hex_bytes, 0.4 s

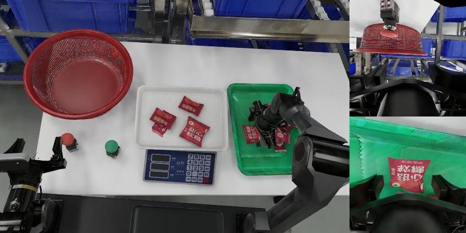R 367 824 324, 1 100 2, -20 -2 98, 83. L -301 708 221, -5 30 95, -100 5 -7, 86. Camera 857, 9 91 41, 100 -10 0

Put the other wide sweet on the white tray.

7FF7F9800800800800066800800800800800800000
